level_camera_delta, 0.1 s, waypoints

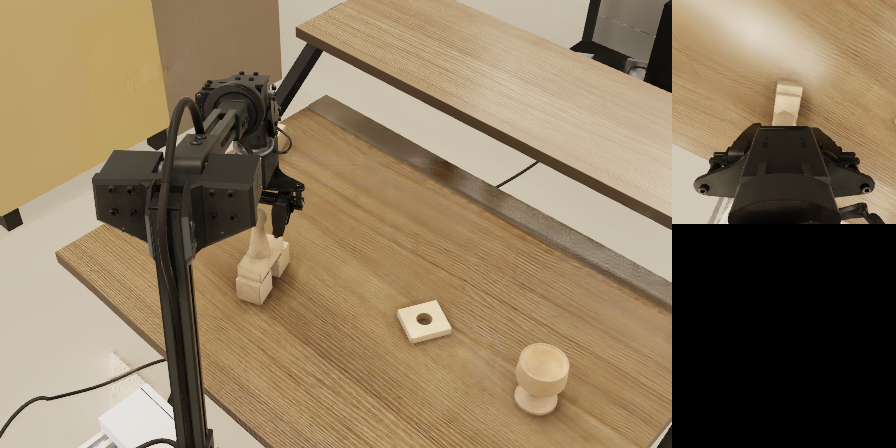R -83 631 700, -1 100 0, 97 1 -24, 39. Camera 722, 0 67 74, 100 0 0

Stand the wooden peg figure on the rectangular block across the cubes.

R500485500499500500501
